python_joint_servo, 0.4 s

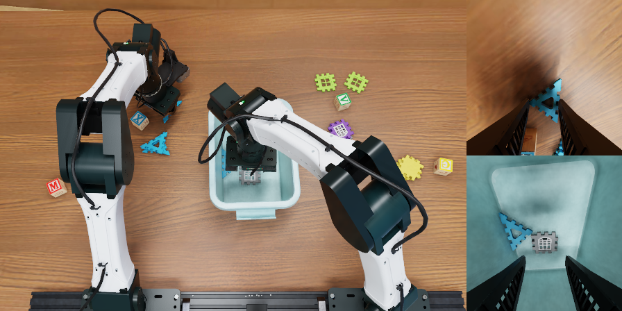R joints 41 121 91 -63 -2 42, 292 2 57, -6 -2 -100, -3 -100 2, 56. L joints -3 134 102 -51 5 31, 466 210 15, 10 -9 -99, -56 -83 2, 41. Camera 13 33 896, 34 1 -94, 0 -100 -1
right.servo_j([0.714, 2.112, 1.588, -1.107, -0.027, 0.736])
right.gripper.move(0.056)
left.servo_j([-0.044, 2.343, 1.775, -0.898, 0.079, 0.536])
left.gripper.move(0.041)

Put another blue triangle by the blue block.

right.servo_j([0.730, 2.113, 1.470, -0.950, -0.003, 0.742])
right.gripper.move(0.055)
left.servo_j([-0.045, 2.342, 1.772, -0.893, 0.076, 0.537])
left.gripper.move(0.056)
